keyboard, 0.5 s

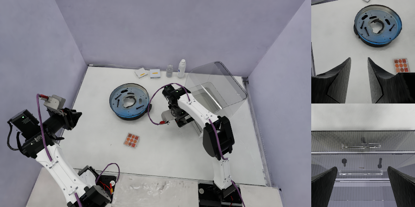R 194 842 449, 31 94 13, -38 0 93, 86. L -337 655 352, 37 30 88, 92 -2 -38, 28. Camera 943, 1 86 52, 100 -1 0

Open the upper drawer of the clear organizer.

R> s1 x26
